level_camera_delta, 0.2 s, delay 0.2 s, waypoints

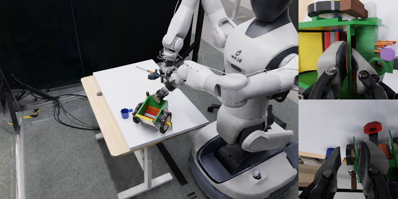R 88 818 1173, -17 96 -20, 74 0 -67, 23. L 35 823 1014, -64 77 4, 43 31 85, 4. Camera 971, 0 63 78, 100 0 0

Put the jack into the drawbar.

R490511562500533499499 L519500513500518499496
